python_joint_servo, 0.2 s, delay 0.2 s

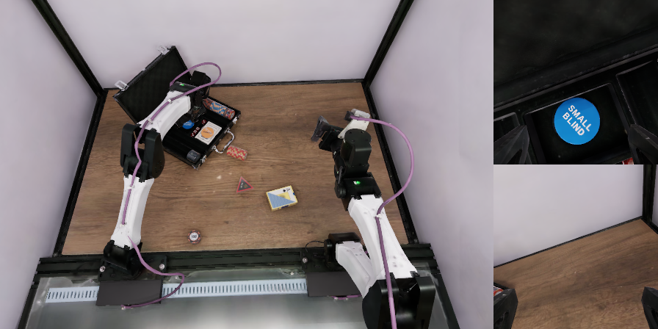R joints 2 48 33 0 5 19, 330 -310 260, 97 -7 -25, -14 -95 -29, 89. L joints -21 144 129 -57 -26 -52, 544 170 67, 43 32 -85, 58 -82 -1, 71. Camera -162 -44 923, 49 -1 -87, -4 -100 -1
right.servo_j([0.028, 0.846, 0.579, 0.006, 0.087, 0.334])
right.gripper.move(0.089)
left.servo_j([-0.373, 2.517, 2.251, -0.989, -0.454, -0.913])
left.gripper.move(0.071)

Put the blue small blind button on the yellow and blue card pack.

left.servo_j([-0.370, 2.532, 2.231, -0.938, -0.452, -0.912])
left.gripper.move(0.061)
